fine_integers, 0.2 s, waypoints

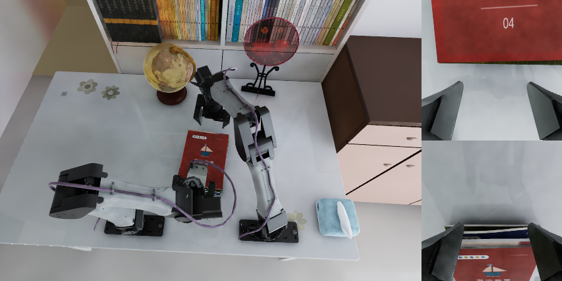R 402 -19 59, 20 -3 -98, -13 -99 0, 87. L 104 35 51, 66 -4 -75, -13 -99 -5, 87. Camera -145 -27 917, 48 1 -88, 4 -100 1
40221,-1879,5911,31029,-1947,3106,8680,10394,3469,5102,-29242,2166,-11100,8669

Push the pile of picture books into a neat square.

39211,-1454,2475,31130,-1948,2165,8700,11937,2091,2915,-29741,2017,-11239,8700
